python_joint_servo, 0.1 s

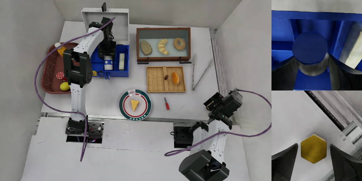R joints -38 40 12 -16 3 4, 164 -446 53, 52 -50 -69, -69 -72 0, 66. L joints -12 135 118 -66 -1 -14, 445 213 58, 12 1 -99, 6 -100 0, 52. Camera -26 25 839, 31 0 -95, 5 -100 2
right.servo_j([-0.665, 0.698, 0.215, -0.278, 0.060, 0.075])
right.gripper.move(0.066)
left.servo_j([-0.218, 2.352, 2.058, -1.144, -0.013, -0.251])
left.gripper.move(0.052)

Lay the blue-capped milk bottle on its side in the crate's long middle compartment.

right.servo_j([-0.659, 0.702, 0.212, -0.267, 0.065, 0.080])
left.servo_j([-0.217, 2.396, 2.042, -1.144, 0.006, -0.242])
left.gripper.move(0.011)
